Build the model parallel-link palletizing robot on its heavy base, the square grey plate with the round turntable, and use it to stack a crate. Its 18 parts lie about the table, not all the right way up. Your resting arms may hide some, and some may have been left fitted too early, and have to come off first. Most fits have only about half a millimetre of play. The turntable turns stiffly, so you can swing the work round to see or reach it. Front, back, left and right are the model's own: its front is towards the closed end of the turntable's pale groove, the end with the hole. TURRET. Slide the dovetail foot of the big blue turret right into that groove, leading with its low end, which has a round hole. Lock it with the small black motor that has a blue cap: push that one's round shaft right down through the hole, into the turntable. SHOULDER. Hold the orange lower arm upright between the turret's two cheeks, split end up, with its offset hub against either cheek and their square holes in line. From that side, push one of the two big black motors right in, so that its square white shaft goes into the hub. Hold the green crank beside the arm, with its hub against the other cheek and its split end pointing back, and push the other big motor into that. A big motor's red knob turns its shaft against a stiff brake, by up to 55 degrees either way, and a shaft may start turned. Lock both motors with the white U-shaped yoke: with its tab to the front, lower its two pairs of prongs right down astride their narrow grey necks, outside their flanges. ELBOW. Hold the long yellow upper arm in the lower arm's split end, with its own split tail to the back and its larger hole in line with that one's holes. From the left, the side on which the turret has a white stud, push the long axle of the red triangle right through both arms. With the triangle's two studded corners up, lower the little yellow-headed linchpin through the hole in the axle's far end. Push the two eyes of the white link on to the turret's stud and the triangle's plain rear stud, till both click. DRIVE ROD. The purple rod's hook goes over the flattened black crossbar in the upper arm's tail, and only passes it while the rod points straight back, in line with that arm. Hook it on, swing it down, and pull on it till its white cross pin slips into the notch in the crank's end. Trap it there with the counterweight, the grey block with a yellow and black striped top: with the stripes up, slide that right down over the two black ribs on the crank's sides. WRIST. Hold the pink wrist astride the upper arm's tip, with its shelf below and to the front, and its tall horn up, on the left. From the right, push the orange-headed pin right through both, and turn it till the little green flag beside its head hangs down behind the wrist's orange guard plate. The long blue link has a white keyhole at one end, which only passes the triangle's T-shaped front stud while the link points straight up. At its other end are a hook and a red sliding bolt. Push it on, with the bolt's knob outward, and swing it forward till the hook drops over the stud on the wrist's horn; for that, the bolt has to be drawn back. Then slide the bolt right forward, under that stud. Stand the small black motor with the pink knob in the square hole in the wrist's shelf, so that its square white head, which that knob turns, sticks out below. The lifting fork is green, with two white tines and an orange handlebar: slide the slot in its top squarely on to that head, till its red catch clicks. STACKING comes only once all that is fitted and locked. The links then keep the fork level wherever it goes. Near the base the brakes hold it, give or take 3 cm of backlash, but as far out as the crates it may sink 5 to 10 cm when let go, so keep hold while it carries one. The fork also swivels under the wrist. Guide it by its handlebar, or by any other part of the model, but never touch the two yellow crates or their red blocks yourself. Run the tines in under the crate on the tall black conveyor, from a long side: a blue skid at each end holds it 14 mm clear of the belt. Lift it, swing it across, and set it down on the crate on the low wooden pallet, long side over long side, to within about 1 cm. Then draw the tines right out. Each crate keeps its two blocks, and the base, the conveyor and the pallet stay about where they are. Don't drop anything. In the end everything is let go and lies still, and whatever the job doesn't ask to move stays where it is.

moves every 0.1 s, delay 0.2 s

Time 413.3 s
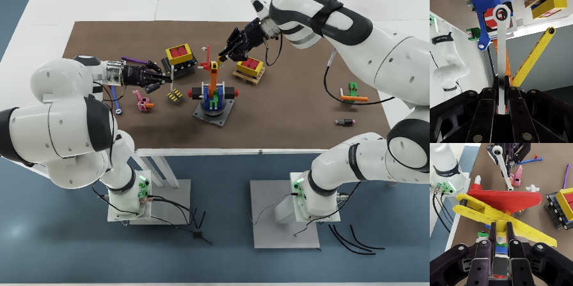C565 R501663405424565491489500599015e608606306 L456687402598519503500480598009e419609305

L532491480487499493491
L529493483489499495491
L526495486491499497491
L520496488492500498491
L517499491493500500491
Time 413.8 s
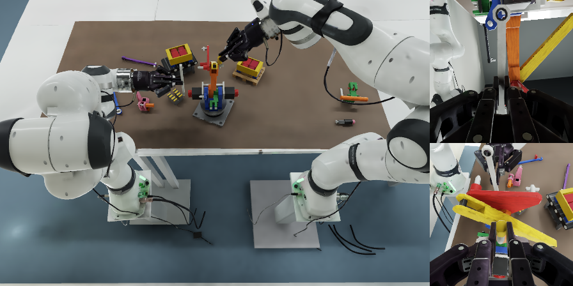C565 R501663405424565491489500599015e608606306 L467683397600506504497491600009e420611298

L515500494494500501491
L515501496494500501491
L515502497494499502491
L515502497494499502491
L515502497495499502491e496503488
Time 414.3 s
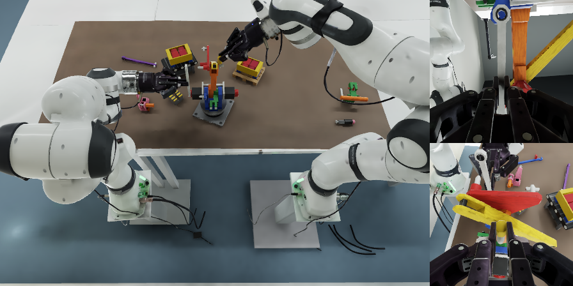C565 R501663405424565491489500599015e608606306 L472682395600504503497493600009e420612295

L513502496495500502491e495503488
L510502496495500502491
L507500497495500501491
L504500498495499501491
L503500498495499501491
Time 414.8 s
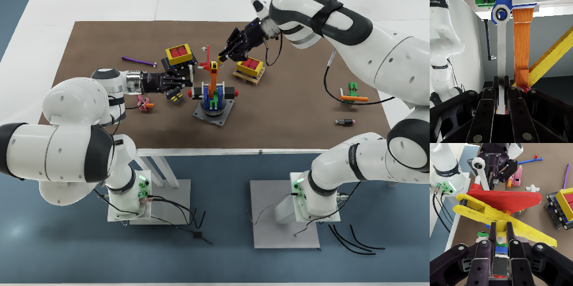C565 R501663405424565491489500599015e608606306 L476682394600504503497493600009e419612294

L503500498495499501491
L503500498495499501491
L503500498495499501491
L502500498497500501491
L501499498
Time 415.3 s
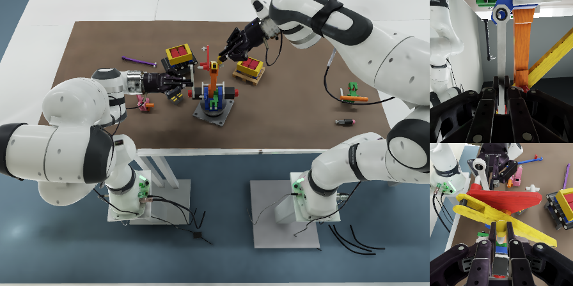C565 R501663405424565491489500599015e608606306 L476682394600505504497495600009e419612294

hold
hold
hold
hold
hold
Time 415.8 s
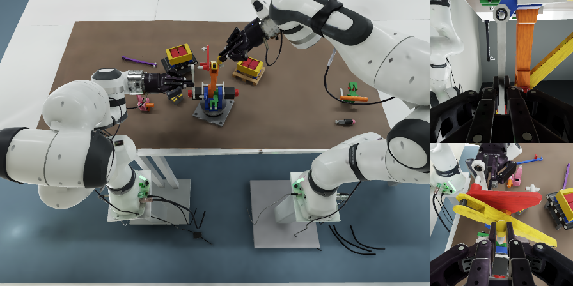C565 R501663405424565491489500599015e608606306 L477682394600506504497497600009e419613292

hold
L502501501499500499491
L505502502499501498491
L507502502
L508503502499501497491
L509504502
L508505503
L508505503
L508505504
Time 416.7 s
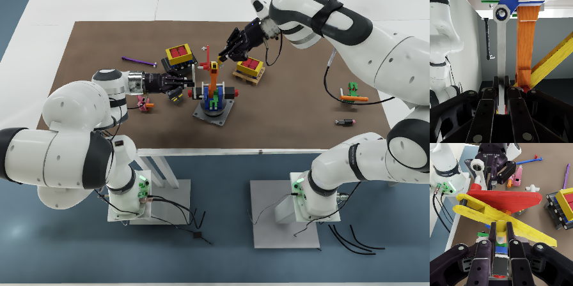C565 R501663405424565491489500599015e608606306 L478681394600504504496498600009e419613291

L507505504
L507505504
L506505504
L505505504
L505505504
